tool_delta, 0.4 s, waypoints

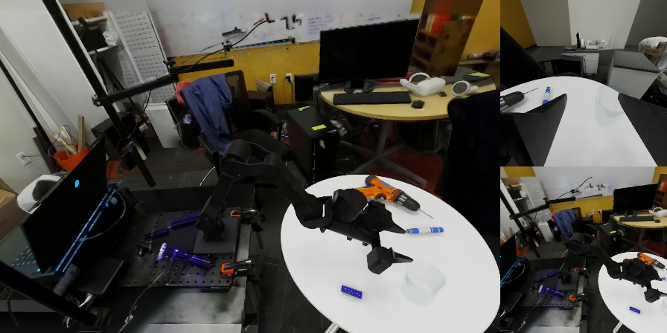R 299 576 329, 90 33 -28, -29 -2 -96, 78. Camera 706, -10 62 78, 99 16 0

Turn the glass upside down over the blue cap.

R487525490496511502508
